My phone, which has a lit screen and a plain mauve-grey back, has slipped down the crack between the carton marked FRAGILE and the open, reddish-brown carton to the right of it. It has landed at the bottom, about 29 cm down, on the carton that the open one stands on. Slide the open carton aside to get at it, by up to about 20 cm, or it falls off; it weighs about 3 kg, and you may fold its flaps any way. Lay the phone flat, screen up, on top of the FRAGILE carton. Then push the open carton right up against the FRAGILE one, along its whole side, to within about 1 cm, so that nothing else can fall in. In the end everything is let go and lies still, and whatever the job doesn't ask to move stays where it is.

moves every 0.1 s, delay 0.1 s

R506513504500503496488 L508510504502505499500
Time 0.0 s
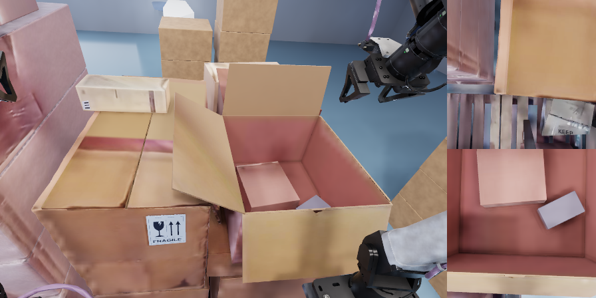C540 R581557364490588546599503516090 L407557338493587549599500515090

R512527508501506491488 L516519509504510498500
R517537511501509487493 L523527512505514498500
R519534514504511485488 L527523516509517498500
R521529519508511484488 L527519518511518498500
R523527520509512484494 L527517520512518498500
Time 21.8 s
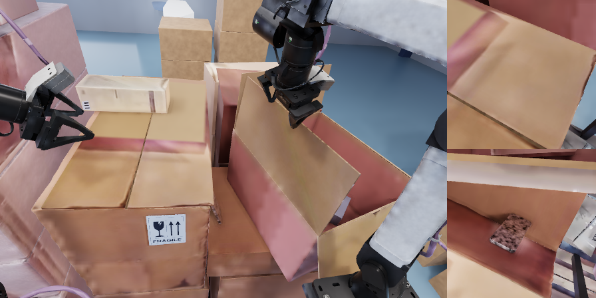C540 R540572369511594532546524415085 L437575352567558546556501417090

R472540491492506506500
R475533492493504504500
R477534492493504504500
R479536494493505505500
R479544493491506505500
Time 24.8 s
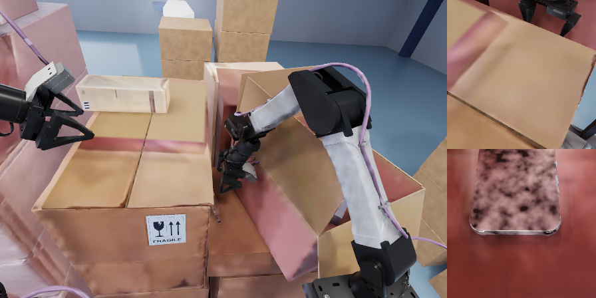C540 R510650386460592500507503400088 L437575352567558546556501417090

R493517497495500503500
R493515496496500502500
R493515496496500502500
R494515494496500501500
R495515494495500501500
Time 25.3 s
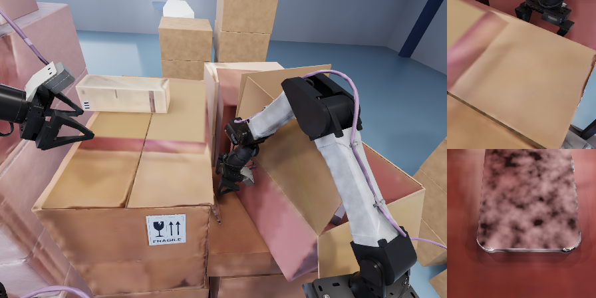C540 R509656388456590500506503400088 L437575352567558546556501417090

R496514494495500500500
R496513495495500500500
R497512494495500500500
R497510492495500500500
R498508491495500500500
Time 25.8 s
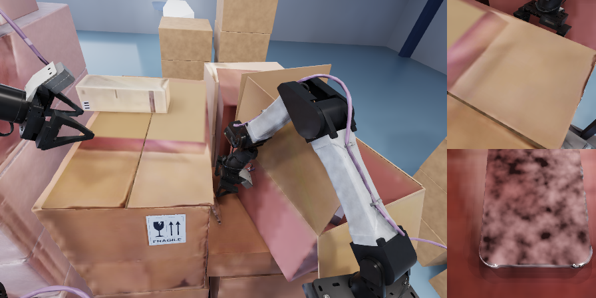C540 R508659389455589500506503400088 L437575352567558546556501417090

R498507491495500500500
R498507490495499499500
R498507489495499499500
R498507489495499499500
R498507489495499499500
R498507489495499499500
R499507489495499499500
R499506490495500499500
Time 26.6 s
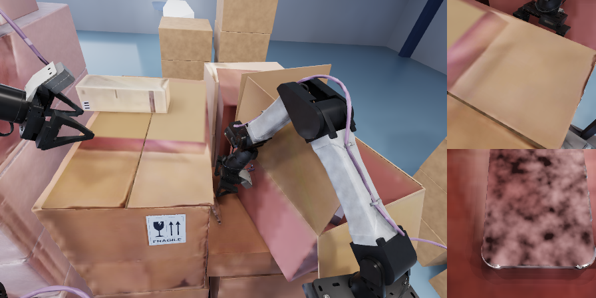C540 R508659390454589500506503400088 L437575352567558546556501417090

R499504492496500499500
R499502494497500499500
R499502494497500499500
R499502494497500499500
R499502494497500499500
R499502494497500499500
R499502494497500499500
R500502495
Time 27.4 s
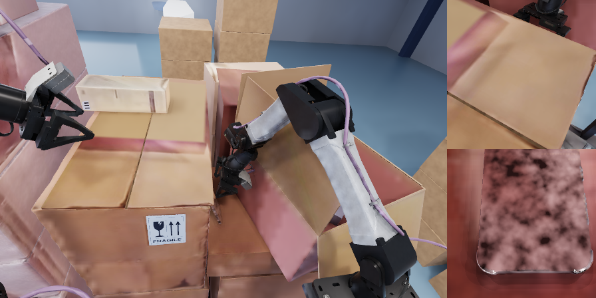C540 R508660389454589499505502400088 L437575352567558546556501417090

R500502496
R500502497
R500501497
R500500498
R500500498
R500500498
R499500498
R497512498
R494524497
